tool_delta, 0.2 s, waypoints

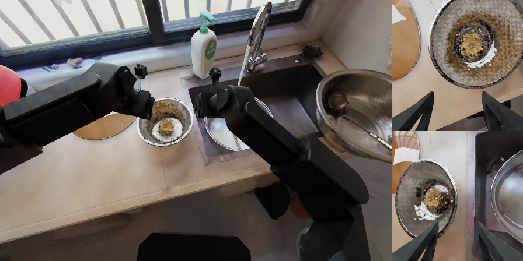R 10 478 332, -46 81 36, 89 39 24, 49. L -183 443 296, 3 99 10, 96 0 -28, 63. Camera 811, -2 88 47, 100 2 0

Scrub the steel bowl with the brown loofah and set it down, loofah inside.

R499501496501500500501 L499505496500501502501
